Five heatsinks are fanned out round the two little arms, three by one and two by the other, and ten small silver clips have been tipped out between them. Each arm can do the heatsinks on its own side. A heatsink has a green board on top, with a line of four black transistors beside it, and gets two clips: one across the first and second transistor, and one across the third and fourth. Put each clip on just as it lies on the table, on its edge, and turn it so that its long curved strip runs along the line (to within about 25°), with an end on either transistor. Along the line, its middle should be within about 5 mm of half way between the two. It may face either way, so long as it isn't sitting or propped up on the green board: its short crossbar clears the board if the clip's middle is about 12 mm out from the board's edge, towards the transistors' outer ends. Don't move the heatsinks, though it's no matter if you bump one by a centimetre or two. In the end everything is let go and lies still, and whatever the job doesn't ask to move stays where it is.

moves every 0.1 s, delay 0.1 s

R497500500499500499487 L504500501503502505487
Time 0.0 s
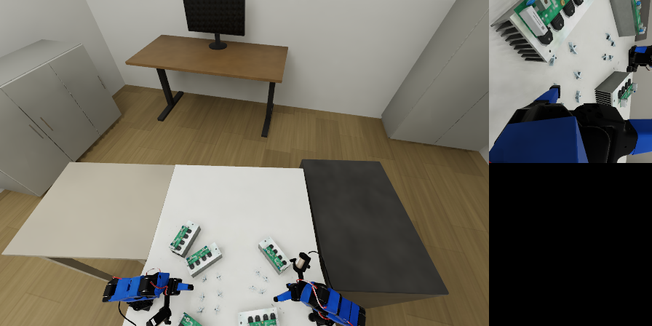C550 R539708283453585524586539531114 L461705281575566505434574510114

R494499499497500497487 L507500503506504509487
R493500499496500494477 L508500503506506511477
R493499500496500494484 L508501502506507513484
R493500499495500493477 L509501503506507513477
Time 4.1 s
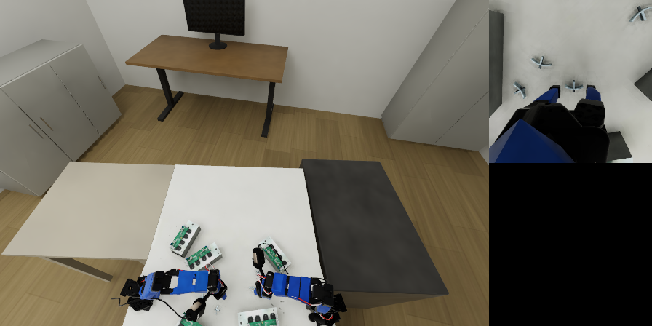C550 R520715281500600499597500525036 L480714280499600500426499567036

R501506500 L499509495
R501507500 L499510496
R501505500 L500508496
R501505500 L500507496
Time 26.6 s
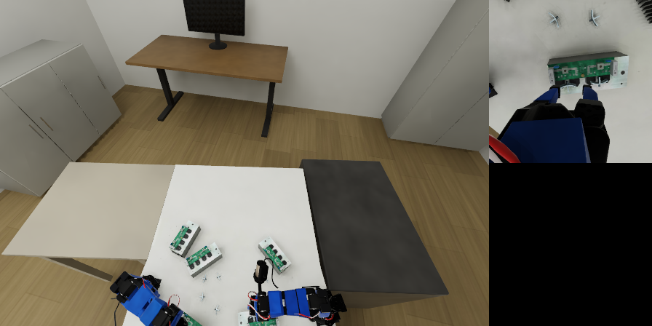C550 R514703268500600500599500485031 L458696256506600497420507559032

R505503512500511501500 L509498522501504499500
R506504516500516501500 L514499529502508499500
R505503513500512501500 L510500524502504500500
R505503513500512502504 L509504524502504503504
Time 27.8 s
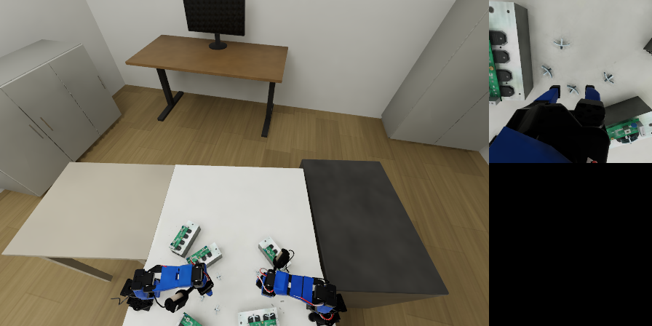C550 R521710283500600499577499436035 L471703282499600500440499580035

R502501508500509501500 L506509514500503499500
R501500505500505501500 L504505509
R502501504500505501500 L503505508500502499500
R502502506500506501500 L503505508500503499500
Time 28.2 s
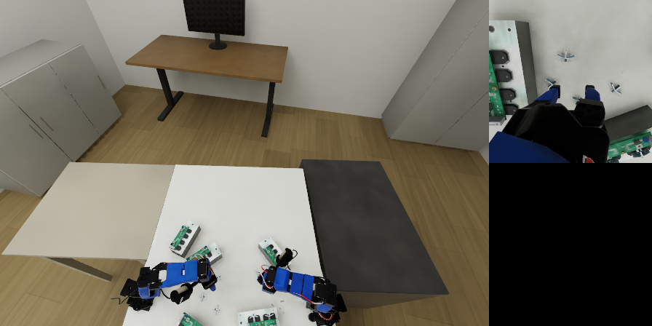C550 R522711285500600499570499428035 L473707286499600500444499583035

R502501506500506500500 L503505508500502499500
R502501505500506500500 L504504508
R502501505500506500500 L503504509500502499500
R502502506500506500500 L503504508
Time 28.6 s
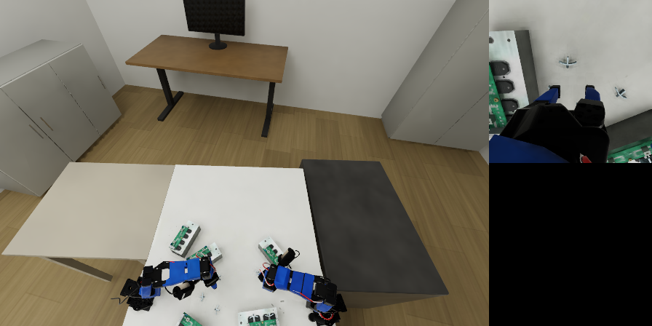C550 R523711287500600499564499423035 L474709288498600500447499585035

R502502505500505500500 L503503507500501498500
R501501502 L502502505
L501500504
L500500503
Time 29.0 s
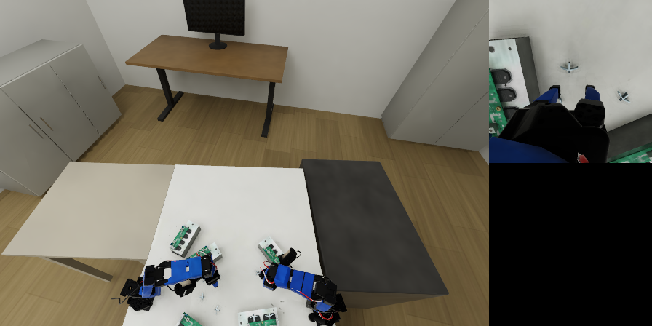C550 R524712288500600499560499420035 L474710289499600500449499586035

L500500503
L500500503
L500500503
hold
hold
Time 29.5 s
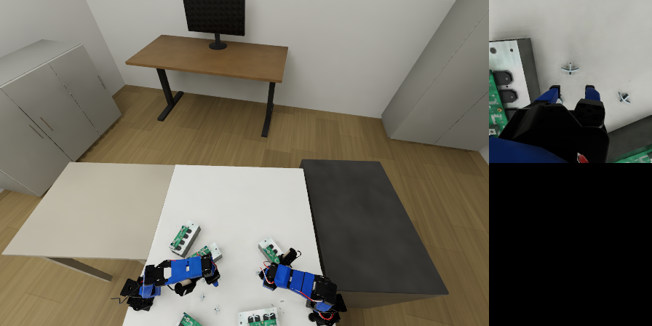C550 R524712288500600499560499420035 L475710290500600500449500586035

hold
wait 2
R501505503500499500500 L506505504500500501500
R503509505500498500500 L509509508
R503507503 L506508506
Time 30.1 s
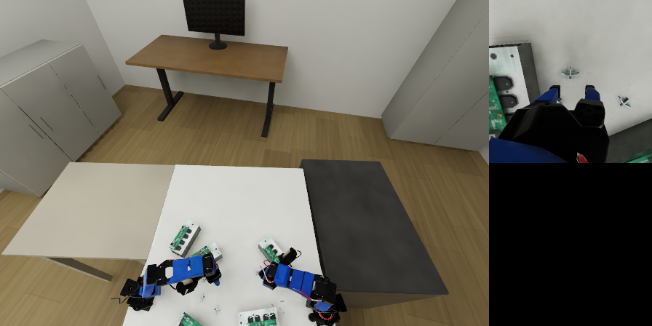C550 R524713289499600499559500419035 L476711291501600501449500586035

R502506501 L502508503499500502500
R501506500 L500510501
R502505499 L499510500
R501504499 L500509500
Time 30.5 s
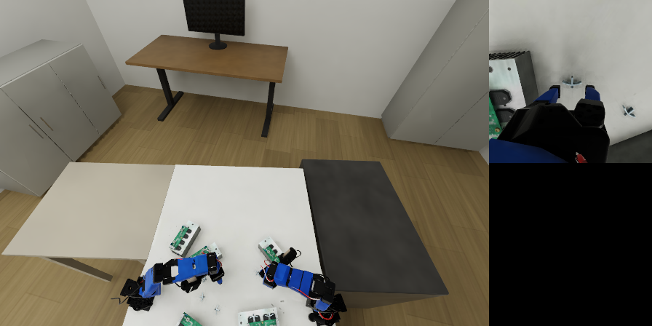C550 R524715290499600499559500419035 L478714292500600500449500586035

R501504499 L499509500
R501503500 L498509500
R501504500 L497509500
R501505499 L497509499
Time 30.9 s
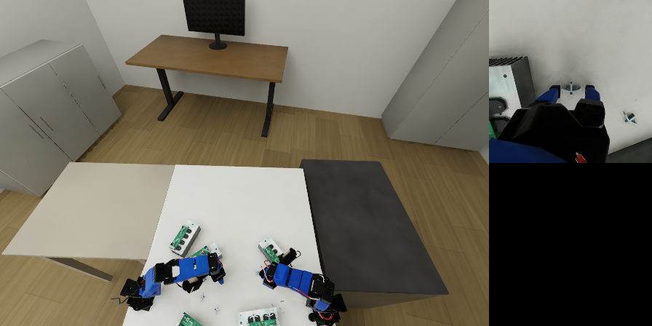C550 R524717290499600499559500419035 L479717293501600501449500586035

R501503499 L497506499
R501501499500498500496 L498503499499500502496
L498502499
L498502500
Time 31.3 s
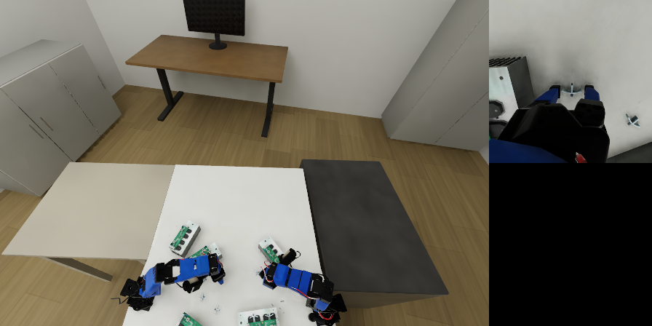C550 R524718290499600499559500419033 L478718293500600500449500586034

L498501499
hold
hold
R500500500500499500480 L499501500500499501480
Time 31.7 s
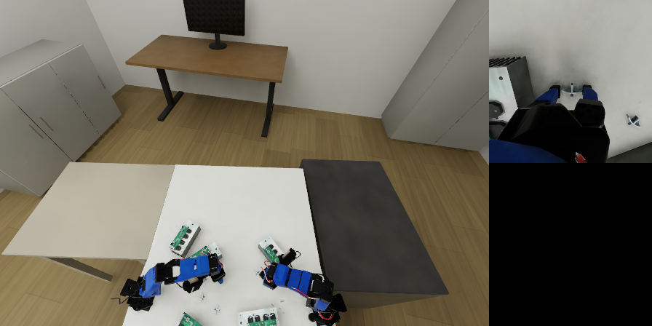C550 R524718290500600499559499420031 L478718293500600500449500586032

R500500500500499500480 L500501500500500501480
R500500500500500500487 L500500500500500500487
R500500500500500500488 L499502499500500501489
R500500500500500500488 L499501500500500501489
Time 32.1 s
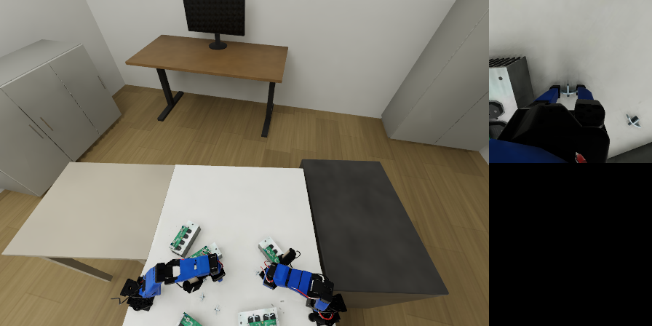C550 R524718290500600499560500420025 L478719293500600500449500586025

L500500500500500500489
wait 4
R499492501 L501489501500497499490
R498485501501500501490 L503478502501495497490
R500477503 L503478503501488496490
R503473505501501502490 L503482503501482496490
R506469509 L501486503501482498490
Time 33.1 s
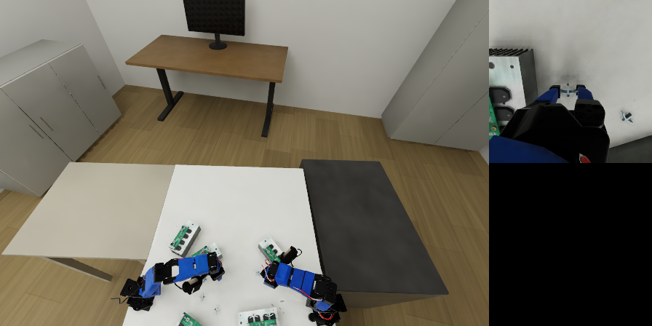C550 R525712290501600499560499420025 L477715293498600500439499579025

R508466511501502501490 L500485503501482497490
R504476508 L501488503501488497490
R506479509503501505490 L500489503501489498490
R512473514505501507490 L499487504501484498490
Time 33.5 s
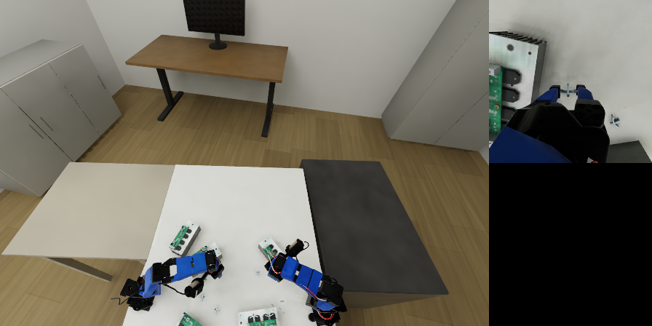C550 R528701294499600499558500419025 L477711294498600500424499565025

R509478511504501506490 L500488503501488497490
R513488514504501504490 L500487503501488497490
R521491521505502503490 L499485504501484498490
R516494514503502502490 L501487504501489497490
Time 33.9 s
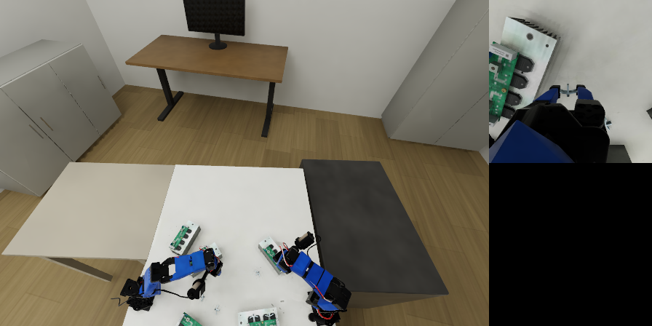C550 R534694300491599507557511419025 L476708295497600500412498548024

R512506510497501496490 L499488504501488496490
R514514514492501492490 L495488504501482497490
R509520509492503493490 L495486506501480496490
R502520502496503496490 L494487506501481496490
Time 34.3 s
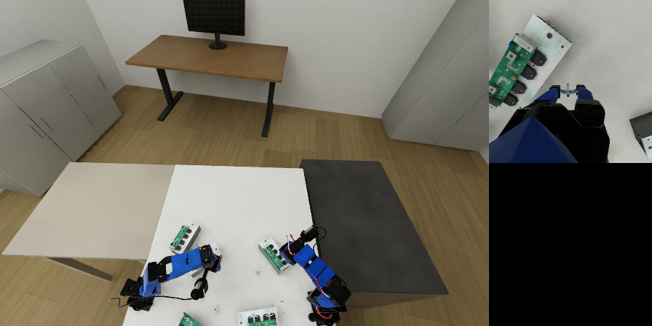C550 R540697305497600502556504417025 L476704297501600501404501527024

R500517500498502498490 L494488507501481496490
R501512499 L493489508501481496490
R501508500 L492491508501481497490
R501506500 L492493508500481497490
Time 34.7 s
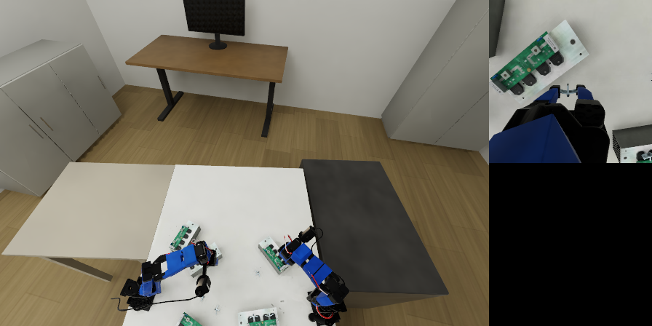C550 R540703306499600499555500417025 L473701300505600502400505500024

R500503500 L493495508500481498490
L494496508500481498490
L495497507500481499490
L495498507499480499490
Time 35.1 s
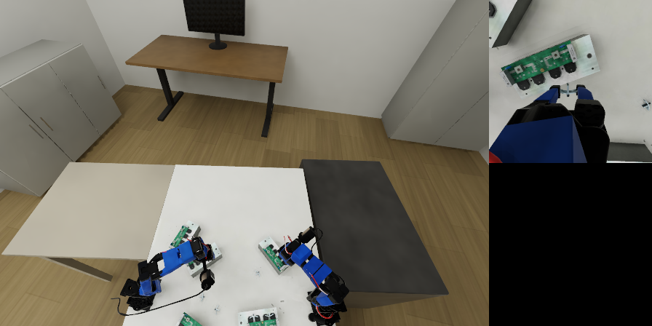C550 R540704306499600500555500417025 L471700303504600503404505472024

L494501506499481501490
L494504505498482502490
L496503502499489502490
R500500500500501500514 L499504502499494501490
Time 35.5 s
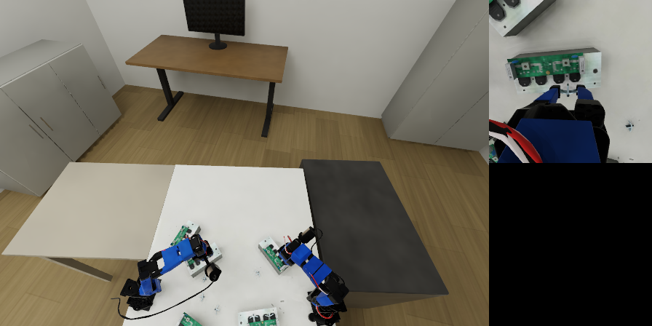C550 R540704305499600499555500416025 L469700306503600502414504449024

R500500500500500500507 L501505502500495501490
L501505503500495500490
L501503503500496499490
L501502502
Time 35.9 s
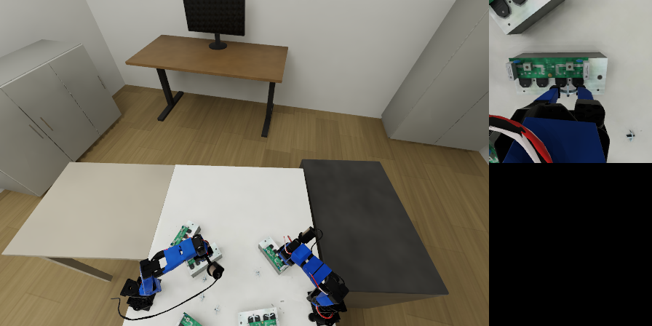C550 R540704305499600499554500416032 L468703306499600500417500444024

L500504501
L500502501
hold
L501498501501499498514
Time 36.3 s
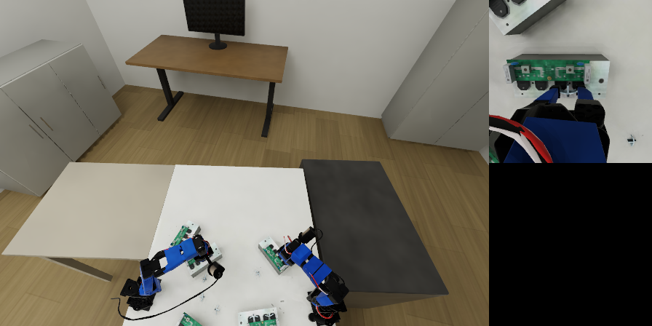C550 R540704305499600499554500416032 L468705306499600500418499443024

L502498501501499498508
L501498501
L501498501
hold
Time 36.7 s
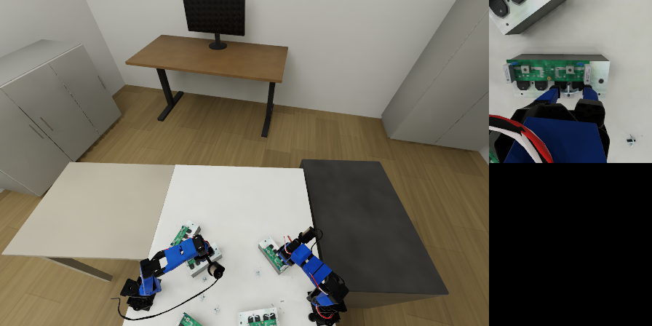C550 R540704305499600499554500416032 L468705306499600500418499442032

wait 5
R499493499 L501492495501500499500
R499486497501499501500 L502485491501500498500
R496481497502498502500 L502490481499494500500
R493478497503498503500 L503499471498487504500
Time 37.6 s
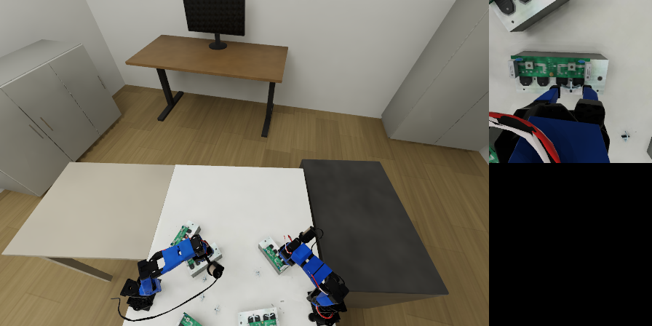C550 R540702305500600498554499416032 L469702305502600501422502438032

R483480493505497505500 L504503466498486502500
R475484488506496507500 L505506464499486501500
R472495484502496503500 L506506463500486500500
R472505483498497499500 L505506463500486500500
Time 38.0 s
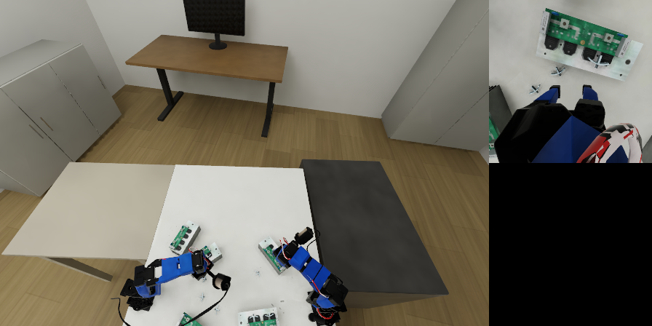C550 R532695302493600504558508419032 L470703292500600500440500420032

R484505490498498498500 L502504477500494500500
R486510493498498497504 L502505478500494501504
R481519491497497496500 L503508471500488502500
R486515493498497497500 L502508476500493502500
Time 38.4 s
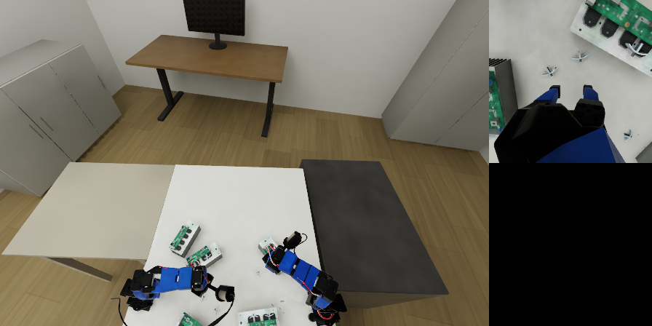C550 R524700298498600500561501421033 L471704281500600500456500410034

R491512495 L502506481500494501500
R491515494500499500500 L504504479500492500500
R493516493499498498500 L504503479500494500500
R495513495 L504502484500496499500
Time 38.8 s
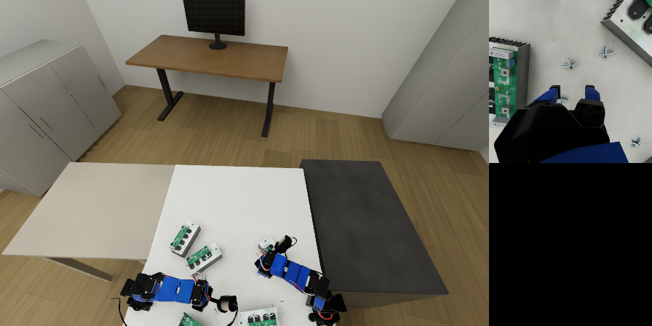C550 R519705296499600500564501423035 L471706273498600500469500405035

R496510496500499499500 L504502486500496499500
R497508496 L502503488500496500500
R497506497500499500500 L502502489500497500500
R498505497 L502502489500498500500
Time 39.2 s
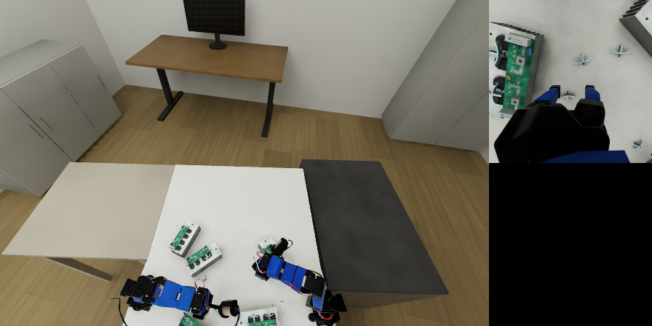C550 R517709295499600499565500424035 L472707269499600500478500403035

R498506497500499499500 L502502489500498500500
R497506496 L502502490500497500500
R498504497 L501502492
R498501499 L500501494
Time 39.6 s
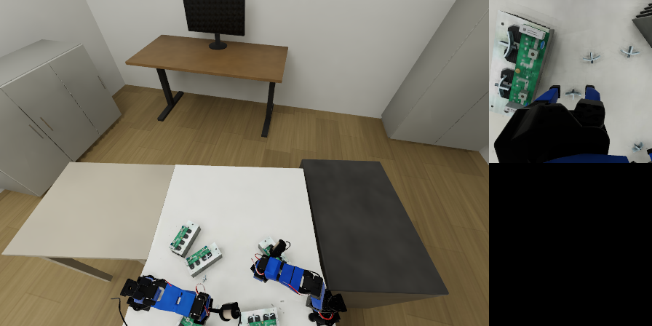C550 R517712294500600499566499425035 L472708266500600500483500401035

R499501499 L501501496
L501501497
L500501497
L500500497
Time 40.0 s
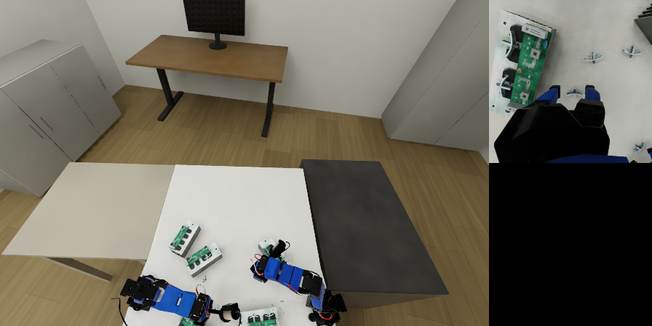C550 R516712294500600499566499425035 L472708266499600500484500401035

L500500498
hold
hold
hold
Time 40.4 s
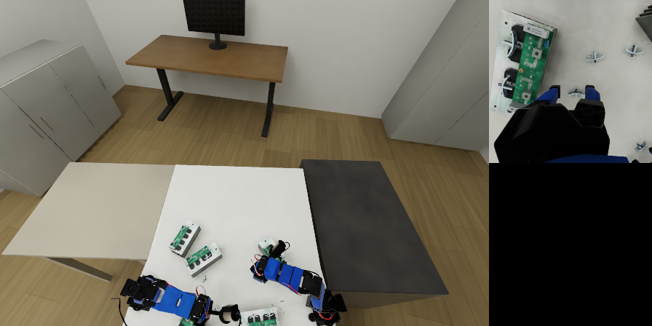C550 R516712293500600499566499425035 L472708265500600500483500402035

R502503504500499500500 L506503502
R503506508 L513505505500500501500
R504508505 L514511505
R503508503 L512514505
R502507501 L509513505
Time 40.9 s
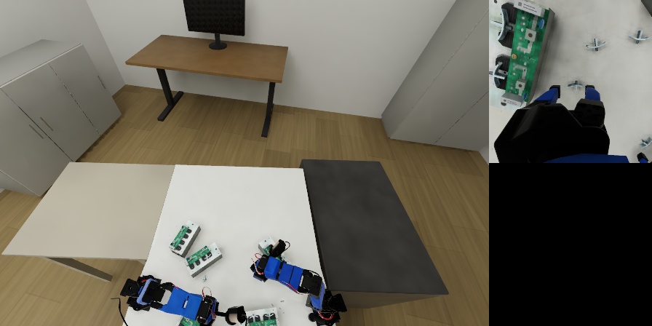C550 R516714295499600499566500425035 L477711265500600500482500402035

R502506501 L507509504500499499500
R502505501 L503508504500499500500
R502504500 L500508504
R502504500 L499509504
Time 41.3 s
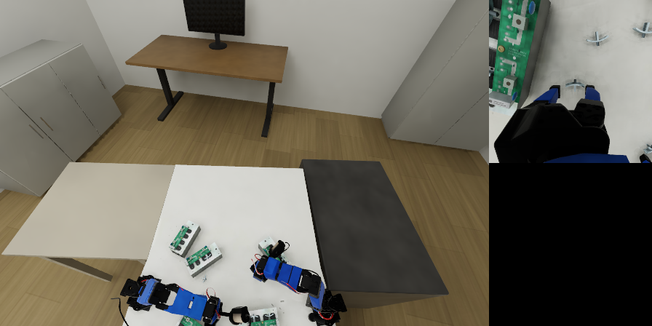C550 R516716295499600499566500425035 L479715265500600500482500402035

R502504501 L499508504500500501500
R502503501 L497508504
R502503501 L497507504
R502504501 L498507504
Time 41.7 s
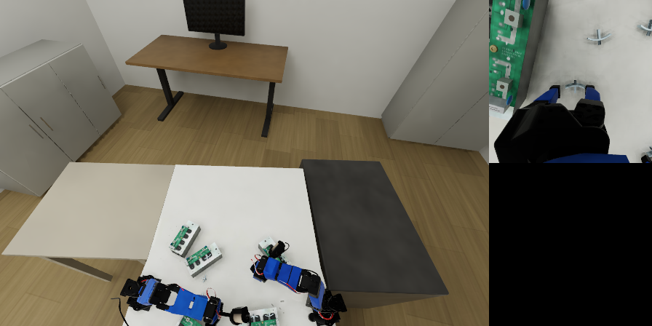C550 R516717295499600499566500425035 L480717265501600500482500402035

R502503501500499499496 L499505504500499502496
R502502500 L498503504
R502501501 L498502504
R502501501 L499501504
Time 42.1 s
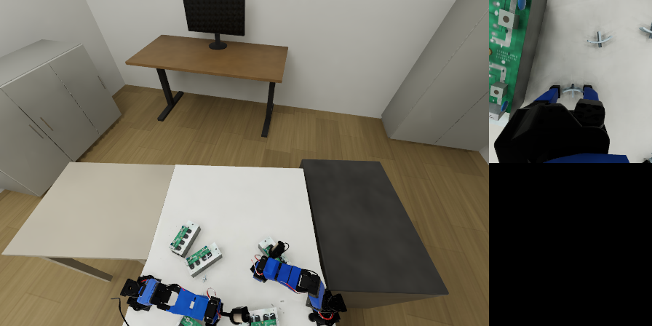C550 R516717295499600499566500425032 L479719265499600500482500402033

R502501501 L499500503
R502501501 L499500503
R501501501500499500480 L499500503500500501480
R500500501500499500480 L499500502500500500480
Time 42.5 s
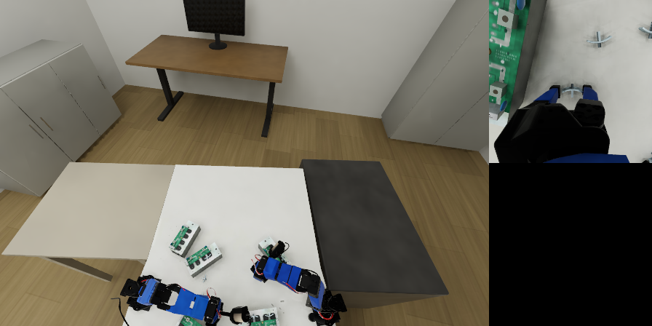C550 R517718295500600499566500425028 L479719266499600500482500402029

R501500500500500500487 L500501500500500500487
R501500500500500500488 L499500500500500500489
R500500500500500500488 L499500500500500500489
L499500499500500500489
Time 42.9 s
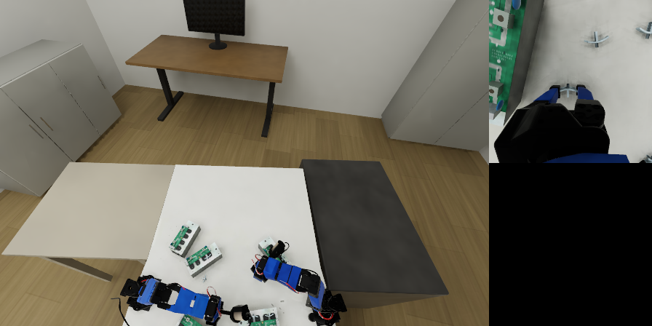C550 R517718295500600499567499426025 L479719266499600500483500402025

L500500499
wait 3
R499490501 L499490502500501500490
R499480502501500501490 L497480504500503500490
R502472505501501502490 L492478512500510499490
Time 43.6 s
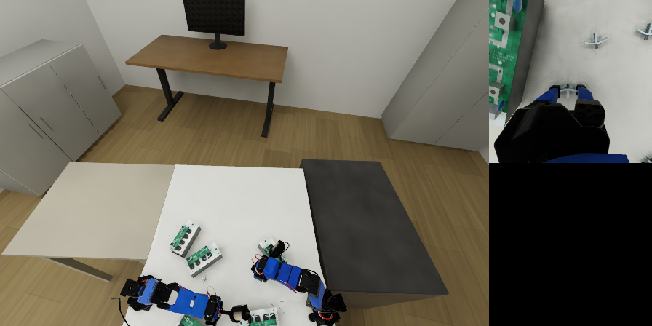C550 R517716295501600498567498425025 L479717266498600500481500402025

R504466509 L490482520500515498490
R503476507 L492490516500509499490
R504477509502501504490 L490491516500508499490
R507471512504502506490 L486489520500512500490
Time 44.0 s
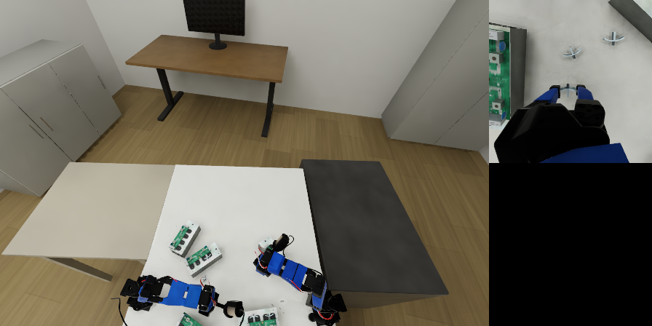C550 R519706298499600499566500425025 L475711272498600500464499407025

R506470512505502508490 L487488521500511500490
R511475515506501508490 L485489521500512500490
R515477521507502508490 L483488523500513500490
R514482518506502506490 L485490520500510500490
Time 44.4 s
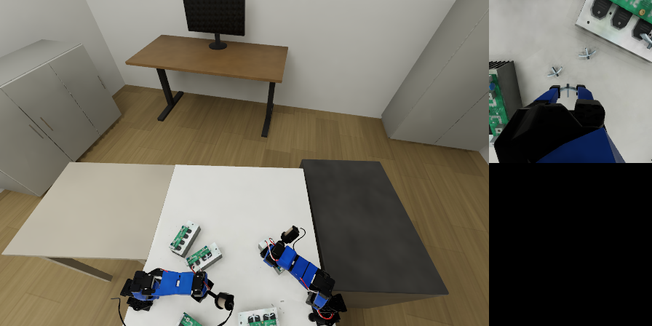C550 R523695304489599507563513423025 L470707281499600500446500416025

R515493520504501502490 L485491520500510500490
R518501526502502499490 L483490522500513501490
R515503523501502498490 L485491520500510500490
R508512511496502495490 L487493517500510500490
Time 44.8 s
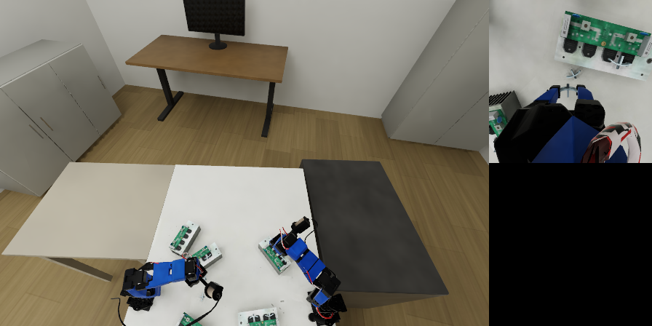C550 R531693314487598513560518422025 L464703290500600500432500427025

R503518504493502494490 L488494515500511501490
R501517501493502494490 L489495513500509501490
R500510501496502496490 L492496510500506500490
R500508500497501497490 L494500508500504500490
